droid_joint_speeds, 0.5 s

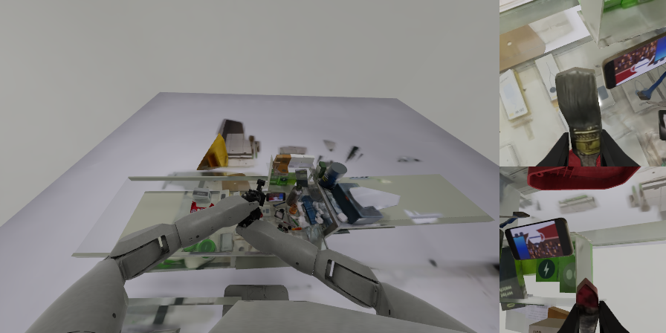R joints -24 -14 70 76 116 -9 75, 542 19 129, 74 -32 -59, 39 92 -1, 14. L joints 37 31 -73 -88 74 29 -37, 593 2 175, 58 -24 -78, -39 -92 0, 21. Torso joints -63. Base. Camera 159 61 941, 66 0 -75, 0 -100 1

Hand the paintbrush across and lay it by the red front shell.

[0.00, 0.00, 0.00, 0.00, 0.01, 0.00, 0.01, 0.63, 0.00, 0.00, 0.00, -0.01, 0.00, 0.00, 0.00, 1.00, 0.000, 0.000, 0.000, 0.000]
